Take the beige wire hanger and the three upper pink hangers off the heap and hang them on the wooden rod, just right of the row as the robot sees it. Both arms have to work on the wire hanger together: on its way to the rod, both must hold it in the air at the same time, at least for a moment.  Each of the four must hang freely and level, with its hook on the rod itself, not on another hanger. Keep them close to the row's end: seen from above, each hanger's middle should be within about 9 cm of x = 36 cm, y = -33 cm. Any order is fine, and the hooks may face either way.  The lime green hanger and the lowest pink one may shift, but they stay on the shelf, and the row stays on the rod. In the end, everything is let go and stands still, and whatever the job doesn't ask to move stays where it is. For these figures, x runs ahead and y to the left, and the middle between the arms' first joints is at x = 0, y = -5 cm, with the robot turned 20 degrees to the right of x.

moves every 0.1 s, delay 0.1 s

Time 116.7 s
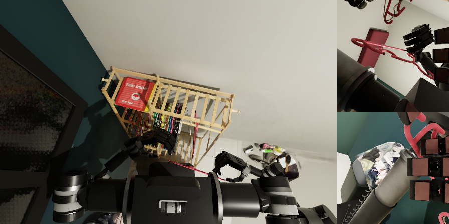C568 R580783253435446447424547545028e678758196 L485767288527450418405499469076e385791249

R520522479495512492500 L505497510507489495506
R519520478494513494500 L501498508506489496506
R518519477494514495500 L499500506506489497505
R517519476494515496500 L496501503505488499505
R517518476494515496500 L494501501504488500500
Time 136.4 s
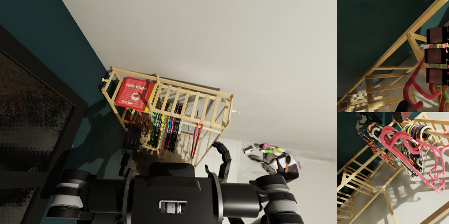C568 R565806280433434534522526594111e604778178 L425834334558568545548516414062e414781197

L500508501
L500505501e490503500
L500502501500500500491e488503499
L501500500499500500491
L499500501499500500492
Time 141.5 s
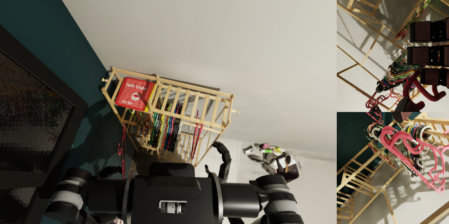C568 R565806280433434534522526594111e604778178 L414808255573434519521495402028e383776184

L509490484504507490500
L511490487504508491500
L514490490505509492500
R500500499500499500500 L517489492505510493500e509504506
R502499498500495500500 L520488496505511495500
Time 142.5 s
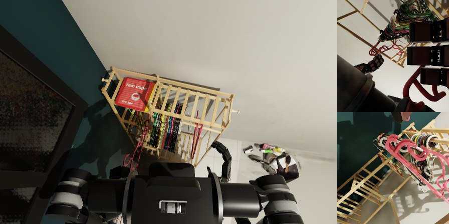C568 R567806278429433520504525597111e616778178 L434795248555419480480511403028e387781192

R508498492501484500500 L533486510507515501500
R507498493501484500500 L534486512507515502500
R507499493502483499500 L533486512507515502500
R508499493502483499500 L533486512507516501500
R508499493501484499500 L534486512507516501500
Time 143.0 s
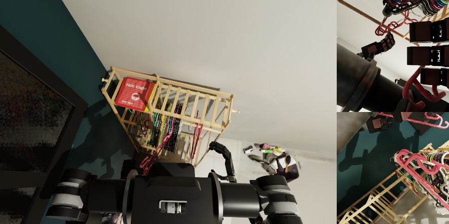C568 R571805273426433496474523594111e633780184 L452788253547424455453522415028e386785200

R508499493501484499500 L534485512508515502500e509509525
R508498493501483499500 L532485512507515502500e510509526
R508498494502483499500 L531486513506515502500
R507496494502485499500 L529487512506515503500
R506494495501485499500 L526487513505514504500
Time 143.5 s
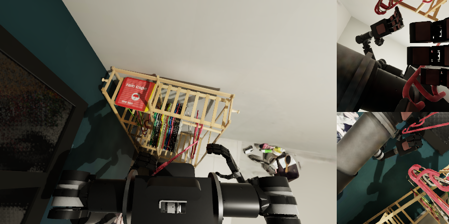C568 R575803269431433472446522581111e646781195 L470781259533433434429528436028e389789214

R504491496501485500500 L522488513504514505500
R503489497501486500500 L519489512503514505500
R502486498501487499500 L514489512502513506500
R502484499502488499500 L511490512501513508500
R501480500501488500500 L507491512500512509500
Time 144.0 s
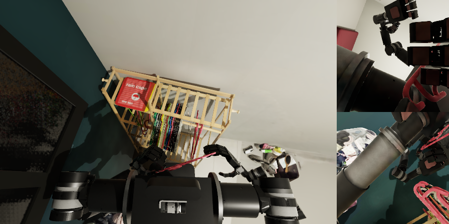C568 R576797267441434454427521565111e655780204 L481774265520439424412523458028e389791229

R499478501501489500500 L504492512499512509500
R498475502501490500495 L501493512498512510500
R497473503501490500495 L500493512498511512500
R496471503501491499500 L498493512498511512500
R496470504501491499500 L497494511498511511500
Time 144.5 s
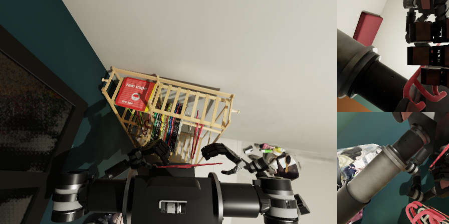C568 R575784268451434442415520549107e661779211 L482770271514439422402503480028e382791242

R496470504501491500500 L498495509498509509500
R496470504501492500500 L498496508498507508500
R496474503501493500494 L498497506499505506500
R497478503501494500494 L499498504500503504500
R497484502501496499500 L500499502
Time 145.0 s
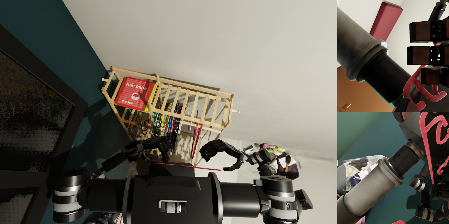C568 R573768270461435435409520536100e665778218 L481768276512438422401488494028e376789252

R498489502501497499500
R499494501
R500498500
hold
hold
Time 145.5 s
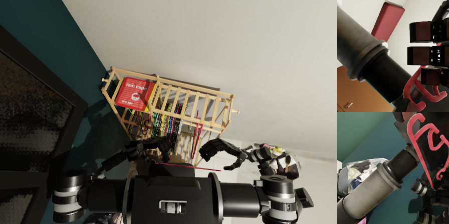C568 R572764271463436433408520532100e666777222 L482768276513438422401487495028e376789254

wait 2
R497498498501499499485
R494495497502498498485
R494494496503498498487
R494495496503498497486
R496496496502499498492
R497498496501499499489
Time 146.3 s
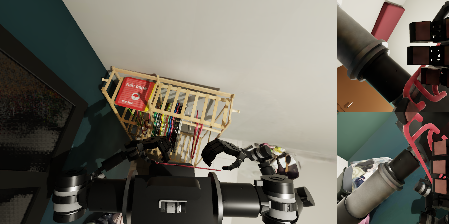C568 R570762269462440430407522530066e667777223 L482768276513438422401487495028e376789254

R497499496
R498499496
R499500496501500499500
R499500496
R500500496
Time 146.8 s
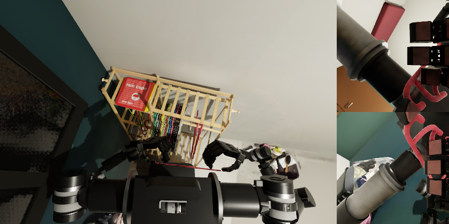C568 R568761267462441429408523530061e668776222 L482768276513438422401487495028e376789254

R500500498
R500500498
R500500498
R499500498
R499500497
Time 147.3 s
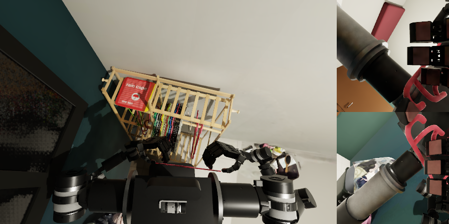C568 R568761266462441429408524530061e669776221 L482768276513438422401487495028e376789254

R500501497
R500501498
R500500498
R499500499500500500490
R498500500500500500490
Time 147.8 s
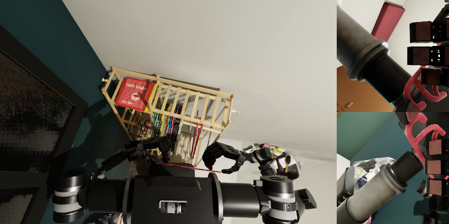C568 R568761265462441429408523530056e669775220 L482768276513438422401487495028e376789254

R498500500500500500491
R498500500500500500490
R498500500500500500496
R499500500500500500494
hold
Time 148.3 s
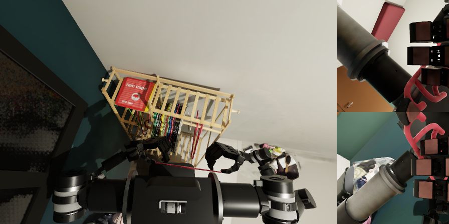C568 R567761265462441429408523530037e668776220 L481768276513438422401486495028e376789254

R499501500
R499501500500500500491
R499500500500500500491
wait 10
L500500500500500500507
L500500500500500500507
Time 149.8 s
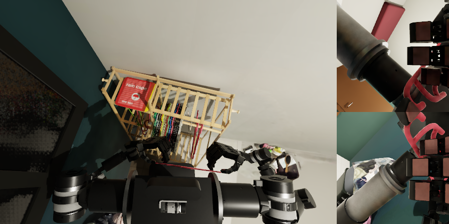C568 R567761264462441429407523530028e668776220 L481768276512438422401487495031e376789254

L500500501500500500508
L499500501500500500509
L499500500500500500510
L499500500500500500508
L499500501500500500509
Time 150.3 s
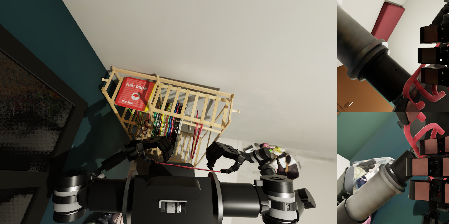C568 R567761264462441429408523530028e668776220 L481768276512438422401487495050e376789254

L498500501500500500508
L498500502500500500507
L498500504500500500505
R501501500 L499500506
R502502499 L500500507
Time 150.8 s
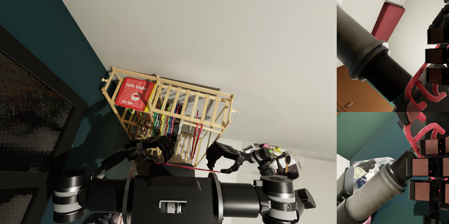C568 R567762265462441429408523530028e668776220 L480768277512438422401486495062e376788255

R505508496499502497500 L500499507
R508513494498503495500 L500499507
R513519490497505494500 L503500508500500500515
R517525487497507492500 L505500509500500500515
R521530484496508490500 L505500507500500500511
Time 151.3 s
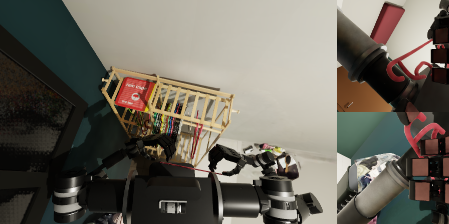C568 R571768261453443433412531535028e673770213 L481768281513438422401486495075e377788258

R523533482495509490500 L504500504500500500505
R523532480494510490500 L502500502
R522530479494511491500
R521527478495512492500
R520524478494512493500
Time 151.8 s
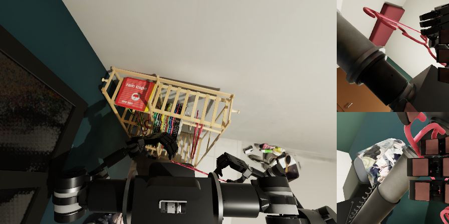C568 R582785251432448449427549548028e680755195 L483768283513438422401486495082e379788259

R518521478494513495500
R517519477495514496500
R517518476494515496500
R517518477494515496500
R514517479495515496500
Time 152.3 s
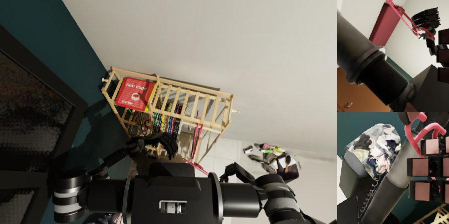C568 R592796240416452474447560560028e679741178 L483768283513438422401486495082e379788259

R512516481495515497500
R508515485496515498500
R504515488497515498500
R500513493499514498500
R497511496500514499500
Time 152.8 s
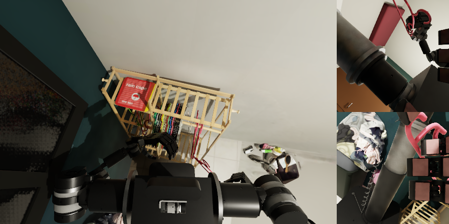C568 R596805232410456501468566568028e669735165 L483768283513438422401486495082e379788259

R492510501500515500500
R488509504501515499500
R483507508502515500500
R480506512503515501500
R475505517505515501500
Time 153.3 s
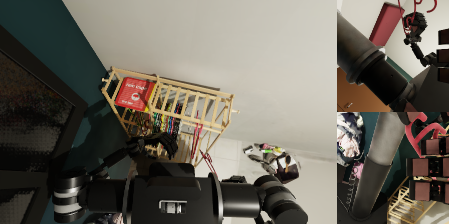C568 R589810235414456526491564576028e649741155 L483768283513438422401486495082e379788259

R472504520506515501500
R468502524506514502500
R465501526507514502500
R465501527507515502500
R465501528507515502500
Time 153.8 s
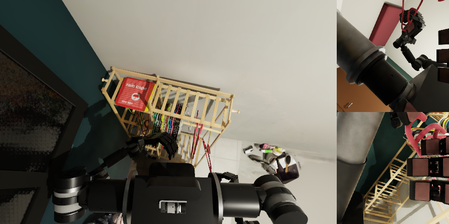C568 R574812246423452541510555583028e625752154 L483768283513438422401486495082e379788259

R464501527507514502500
R465501527507514502500
R468501525507513502500
R471501523506512502500
R477501518504509501500
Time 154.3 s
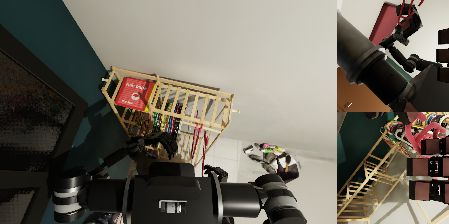C568 R555812261438443554533543584028e597765165 L483768283513438422401486495082e379788259

R482501514504507501500
R488501509503504501500
R493501506501502500500
R498500502
hold
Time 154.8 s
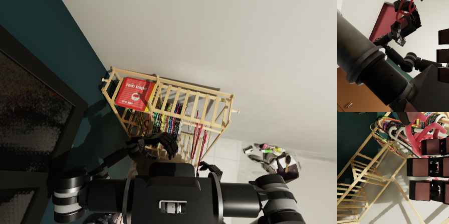C568 R549813266442441556538540583028e587770173 L483768283513438422401486495082e379788259

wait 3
R501502506
R501503512
R502503513
R502503513501501500500
R502503514
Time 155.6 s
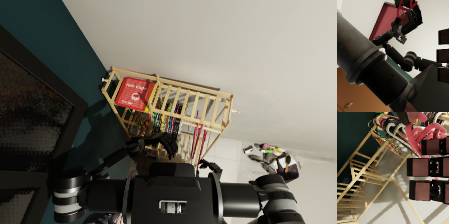C568 R550814270442441556538540583028e587771175 L483768283513438422401486495082e379788259

R501502509
R501502508
R502503511
R502504513
R502504514
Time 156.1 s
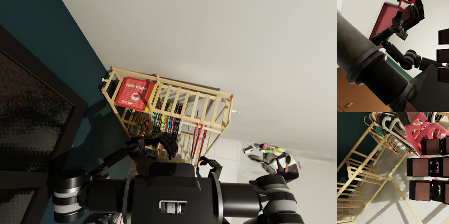C568 R551816276442440556539540583028e587774179 L483768283513438422401486495082e379788259

R502503514
R501502508
R501501508501500501500
R502501512
R502501514501500500500
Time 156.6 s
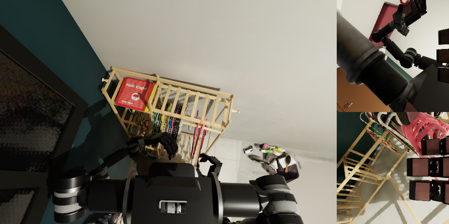C568 R552817282443440555539540583028e587777182 L483768283513438422401486495082e379788259

R502500514
R502500512
R501499512502501499500e505507508
R501497513e505507509
R501496514502499500500
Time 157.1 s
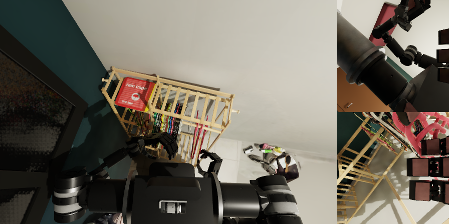C568 R553817289443439555540538584028e588779187 L483768283513438422401486495082e379788259

R502496513
R501497510
R501491513503500499500
R502485519504500499500
R501481516504500499500
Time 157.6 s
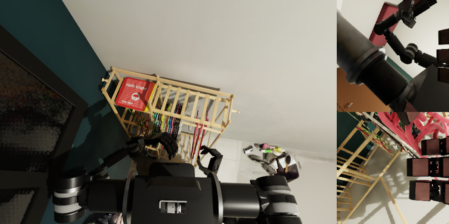C568 R554813297442437552539534585028e589781189 L483768283513438422401486495082e379788259

R500478510505500499500
R498479500504500500500
R497482493
R496490489502500500500
R495497487
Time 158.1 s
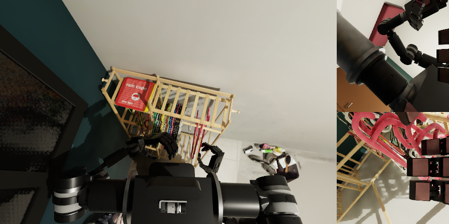C568 R553803298441435548540528587028e589780187 L483768283513438422401486495082e379788259

R496499489
R496502490501500499500
R496505489
R497505491
R497507492501500500500
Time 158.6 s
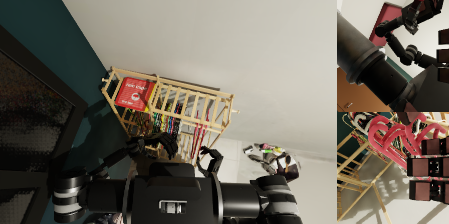C568 R551804292441435547540526588028e589780187 L483768283513438422401486495082e379788259

R496510492
R497509495
R498509496
R498511496501500500500
R499511498
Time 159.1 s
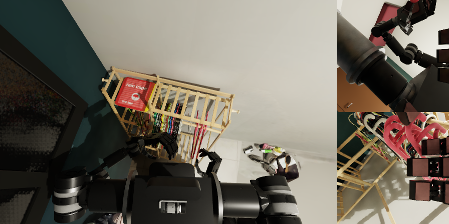C568 R549809288440434546540525588028e588781190 L483768283513438422401486495082e379788259

R500511499
R500506499500500500509
R499501500500500500509
R500500500500500500510
R500500499500500500508
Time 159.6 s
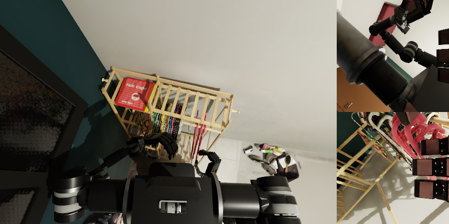C568 R549812288440434546540525588040e587783194 L483768283513438422401486495082e379788259

R500500498500500500510
R501500498500500500508
R501500498500500500511
R501500498500500500508
R504500497
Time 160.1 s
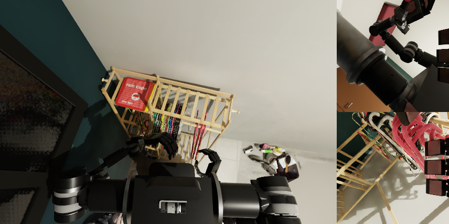C568 R549812287440434546540525588061e588783193 L483768283513438422401486495082e379788259

R508500496
R509500496
R509499496
R509497495500500500510e511500492
R509497494500500500510e511499491
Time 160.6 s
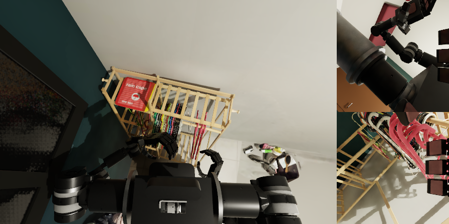C568 R553812285441434546540525588066e590782191 L483768283513438422401486495082e379788259

R505497495
R505497495500500500513
R506497495500500500514
R506497495
R504497495
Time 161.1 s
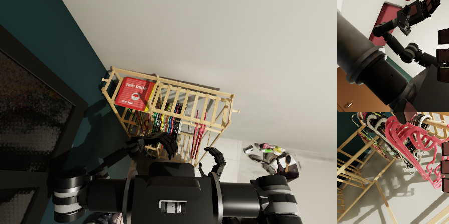C568 R557810282441434546540525588085e593781186 L483768283513438422401486495082e379788259

R504497496500500500513
R504497497500500500513
R504498497
R503498497
R503498497
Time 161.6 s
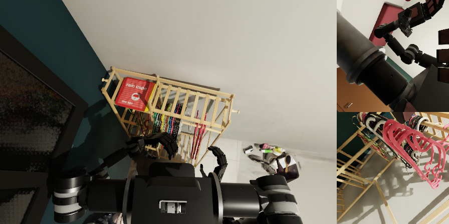C568 R559809280441434546540525588098e595780184 L483768283513438422401486495082e379788259

R503498497
R502499498
R501499498500500500513
R502499498500500500513
R502499498500500500505
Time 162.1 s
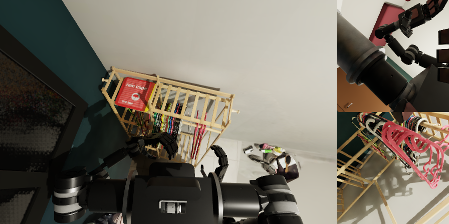C568 R560808279441434546540525588109e595779182 L483768283513438422401486495082e379788259

R502499498
R502499498
R501499499
R501499499
R502499498
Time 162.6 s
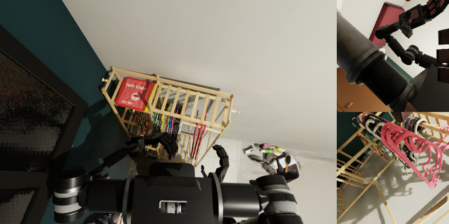C568 R561807278441434546540525588112e596779181 L483768283513438422401486495082e379788259

R502499498
R502499498
R502499498
R501499499
R501499499
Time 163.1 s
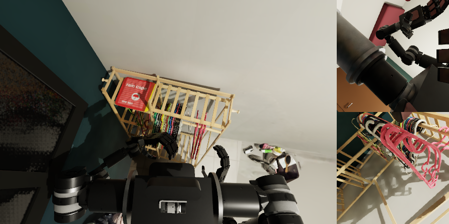C568 R561807278441434546540525588112e597778180 L483768283513438422401486495082e379788259

hold
hold
hold
hold
hold
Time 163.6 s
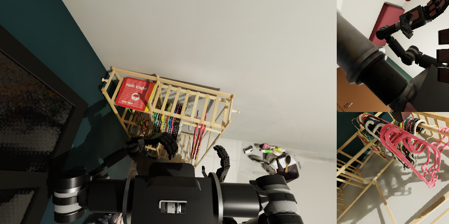C568 R562806277441434546540525588112e597778180 L483768283513438422401486495082e379788259

hold
hold
hold
hold
hold
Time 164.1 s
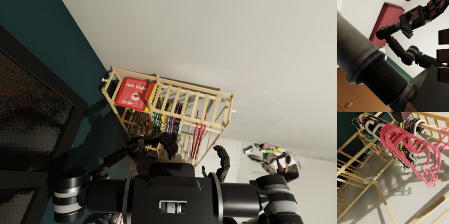C568 R562806277441434546540525588112e597778180 L483768283513438422401486495082e379788259

hold
hold
hold
hold
hold
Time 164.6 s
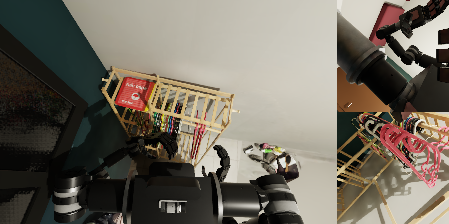C568 R562806277441434546540525588112e597778180 L483768283513438422401486495082e379788259

done
